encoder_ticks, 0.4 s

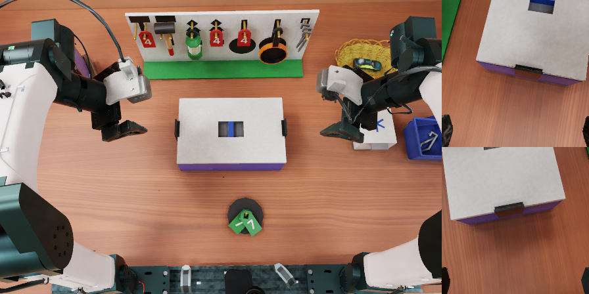R joints -5 99 84 -71 -32 -82, 333 -190 183, 11 53 -84, 98 -20 0, 95. L joints 7 101 86 -73 35 87, 342 200 190, 12 -57 -81, -98 -18 -2, 95. Camera 56 26 795, 32 1 -95, -1 -100 -1
1992,3169,2999,1241,1681,1111,95,2130,3195,3030,1221,2447,3039,95

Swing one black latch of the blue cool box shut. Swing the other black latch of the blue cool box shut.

1974,3178,2998,1237,1716,1097,96,2147,3206,3022,1216,2383,3052,95
